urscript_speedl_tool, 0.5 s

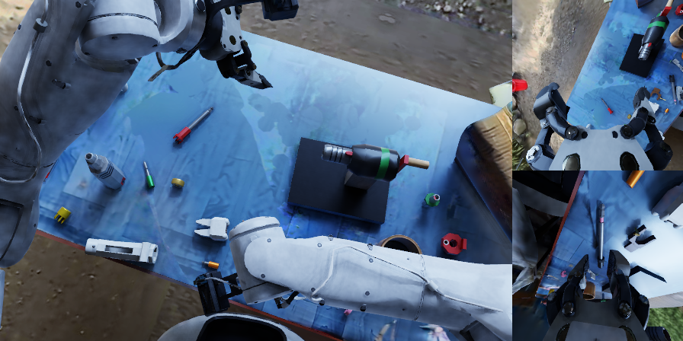R 22 798 60, 4 100 2, -31 0 95, 33. L 5 511 364, 60 73 33, 18 28 -94, 120. Camera 857, 0 95 31, 100 0 0

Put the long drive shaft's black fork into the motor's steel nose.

speedl(in_tool([-0.018, 0.009, 0.065, 0.00, -0.01, 0.00]), a=5) # right
rq_move(187) # right
speedl(in_tool([0.000, 0.000, 0.000, 0.00, 0.00, 0.00]), a=5) # left
rq_move(0) # left
